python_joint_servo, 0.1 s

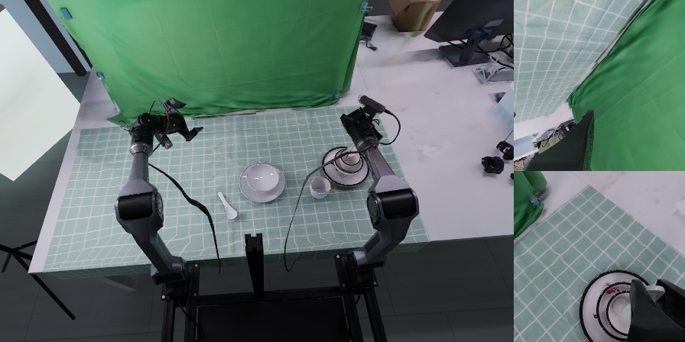R joints 5 95 -83 -38 54 62, 413 -358 226, 46 -44 -77, -70 -71 -1, 16. L joints 5 102 -90 -43 48 -89, 492 237 245, 66 -45 -60, 74 53 41, 98. Camera -194 25 1022, 51 -1 -86, -6 -100 -2
right.servo_j([0.080, 1.659, -1.449, -0.668, 0.947, 1.086])
right.gripper.move(0.016)
left.servo_j([0.084, 1.774, -1.578, -0.752, 0.835, -1.546])
left.gripper.move(0.098)

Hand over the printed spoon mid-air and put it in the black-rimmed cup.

right.servo_j([0.076, 1.653, -1.407, -0.729, 0.914, 1.129])
right.gripper.move(0.012)
left.servo_j([0.093, 1.790, -1.584, -0.755, 0.845, -1.548])
left.gripper.move(0.099)
